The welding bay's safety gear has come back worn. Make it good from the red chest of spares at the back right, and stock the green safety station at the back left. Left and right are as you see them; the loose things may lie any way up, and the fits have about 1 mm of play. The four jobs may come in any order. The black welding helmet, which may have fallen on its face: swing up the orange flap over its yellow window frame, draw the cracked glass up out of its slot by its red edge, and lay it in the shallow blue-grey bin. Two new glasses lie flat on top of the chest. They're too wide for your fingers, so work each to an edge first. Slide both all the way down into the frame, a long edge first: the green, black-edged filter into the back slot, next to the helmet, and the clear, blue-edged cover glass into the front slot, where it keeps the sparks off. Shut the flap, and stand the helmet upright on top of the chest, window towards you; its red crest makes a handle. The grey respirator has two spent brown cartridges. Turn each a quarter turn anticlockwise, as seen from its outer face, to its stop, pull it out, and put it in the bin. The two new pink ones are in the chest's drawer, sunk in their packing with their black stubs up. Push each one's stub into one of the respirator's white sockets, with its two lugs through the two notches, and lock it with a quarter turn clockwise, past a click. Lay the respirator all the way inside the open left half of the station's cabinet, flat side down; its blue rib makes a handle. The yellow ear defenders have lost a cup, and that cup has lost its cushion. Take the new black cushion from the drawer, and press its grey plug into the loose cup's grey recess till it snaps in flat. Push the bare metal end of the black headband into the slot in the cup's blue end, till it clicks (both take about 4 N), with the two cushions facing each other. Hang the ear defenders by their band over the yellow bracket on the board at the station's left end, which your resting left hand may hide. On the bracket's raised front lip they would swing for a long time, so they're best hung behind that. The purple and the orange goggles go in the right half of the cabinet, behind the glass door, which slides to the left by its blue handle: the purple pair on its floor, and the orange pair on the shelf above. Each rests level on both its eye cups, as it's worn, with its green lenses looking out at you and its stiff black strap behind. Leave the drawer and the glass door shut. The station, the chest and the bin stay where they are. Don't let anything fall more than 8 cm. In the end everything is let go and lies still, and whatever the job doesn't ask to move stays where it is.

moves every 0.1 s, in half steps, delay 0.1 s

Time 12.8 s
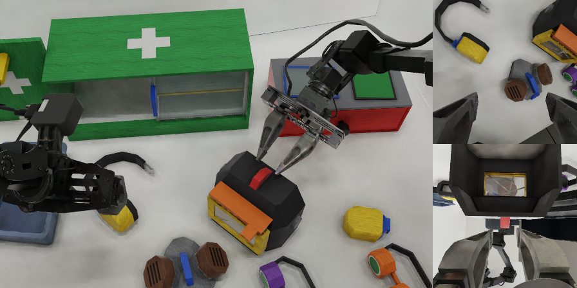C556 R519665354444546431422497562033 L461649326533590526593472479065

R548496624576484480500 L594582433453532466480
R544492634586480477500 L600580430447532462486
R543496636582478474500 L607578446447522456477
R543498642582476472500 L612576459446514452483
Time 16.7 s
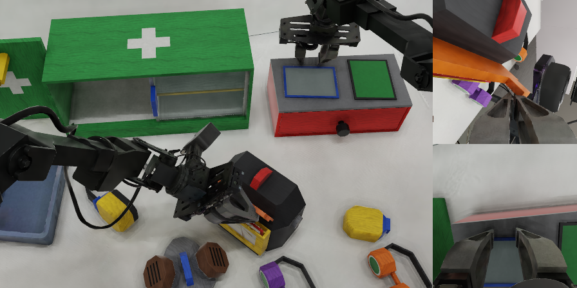C556 R546684422503598519400502504030 L516667331582555484554416491000

R498504452498498500500 L535496543
R497504464 L524502532
R497502466 L512504521
R499502466496498500500 L507502515
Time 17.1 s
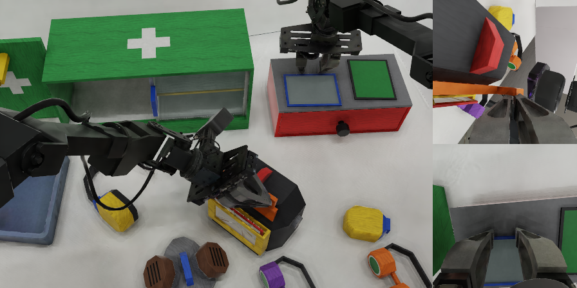C556 R546684417503598519400502503030 L520666335582555484554416490000

R499502466 L505502512
R496504474 L505502512
R498502478 L505502510
R498502476 L503502508
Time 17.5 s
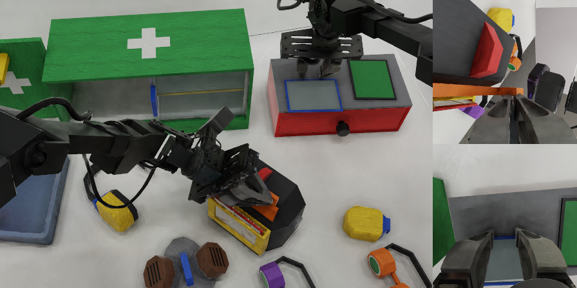C556 R546684414503598519400502502030 L520666336582555484554416490000

R496504474 L502502504
R496504474
R498502474
R498502476
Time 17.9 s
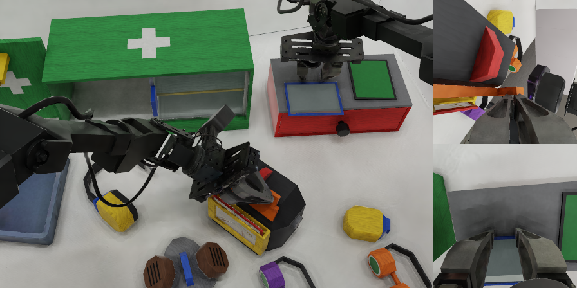C556 R546684412503598519400502502030 L520666336582555484554416490000

R499504482
R499502486
R497502488
R499504488
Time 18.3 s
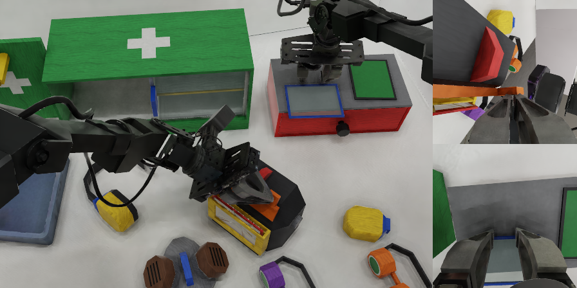C556 R546684411503598519400502502030 L520666336582555484554416490000

R497504488
R499502490
R500504494
R500502494
R498502496
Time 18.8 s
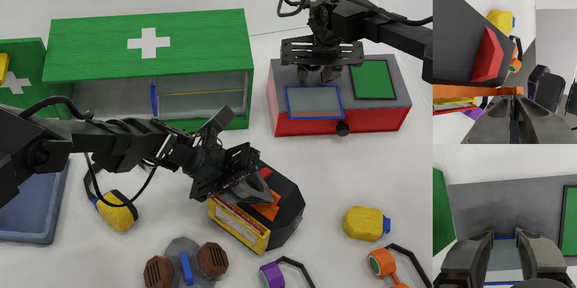C556 R546684410503598518400502502030 L520666336582555484554416490000

R498502496
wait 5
R503484510 L488486503
R507466519 L473470508
R529456536 L471464510
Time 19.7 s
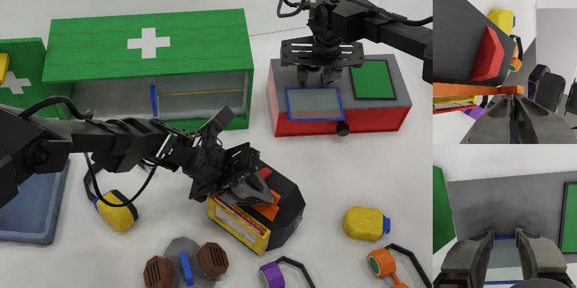C556 R546683409503599515400503503030 L519665336582555484554417491000

R552452552506500500500 L473464510
R570452558508502501500 L477470508
R583464561508504501500 L486480503
R583474561508502501500 L490488503
